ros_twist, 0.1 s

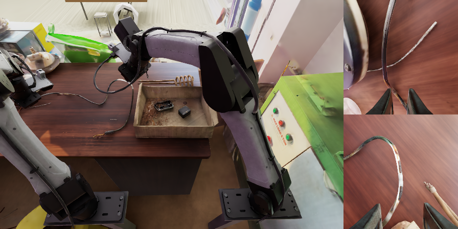R 437 157 123, 44 39 -81, 77 -63 11, 40. L 365 559 60, 28 43 -86, -47 -72 -51, 17. Camera -96 12 550, 62 -2 -78, -2 -100 1

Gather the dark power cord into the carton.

right_twist: {linear: {x: 0.010, y: 0.019, z: -0.013}, angular: {x: 0.00, y: 0.00, z: 0.00}}
right_gripper: {position: 0.039}
left_twist: {linear: {x: -0.001, y: 0.025, z: -0.018}, angular: {x: 0.04, y: -0.03, z: 0.04}}
left_gripper: {position: 0.016}
